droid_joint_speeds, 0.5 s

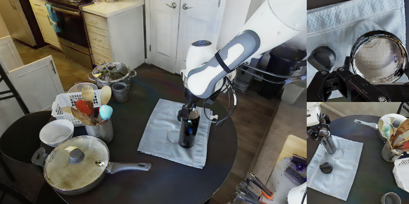R joints -3 15 -3 -134 3 150 -17, 516 -54 197, 0 0 -100, -17 99 0, 81. Camera 212 541 832, 50 -57 -65, -76 -65 -1

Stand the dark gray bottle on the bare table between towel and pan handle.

[0.00, -0.07, 0.00, 0.00, -0.01, -0.06, 0.01, 0.53]
